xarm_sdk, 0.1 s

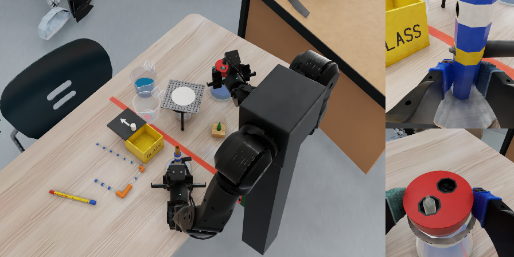R 341 -295 129, 78 -53 -34, -56 -83 1, 62. L 255 57 35, 63 -75 -19, -77 -64 0, 22. Camera -186 544 1206, 35 -44 -83, -78 -63 1
right.set_servo_cartesian([341.3, -294.7, 129.4, 179.0, -70.2, -33.4])
right.set_gripper_position(569)
left.set_servo_cartesian([255.3, 56.7, 34.5, 179.2, -78.8, -49.4])
left.set_gripper_position(204)

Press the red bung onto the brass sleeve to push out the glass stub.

right.set_servo_cartesian([341.3, -294.8, 120.9, 179.8, -69.4, -34.8])
right.set_gripper_position(197)
left.set_servo_cartesian([248.3, 57.8, 24.1, 178.1, -76.0, -48.8])
left.set_gripper_position(0)
